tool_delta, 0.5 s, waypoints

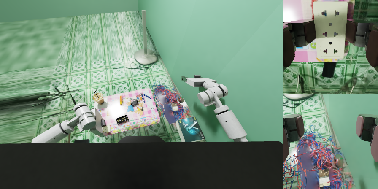R 420 816 655, 0 68 74, 100 1 -1, 101. L -314 996 240, 0 100 0, 22 0 -98, 58. Base. Camera 1019, 0 86 51, 100 0 0

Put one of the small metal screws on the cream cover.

R500500500 L499501505500500500516 B500500500
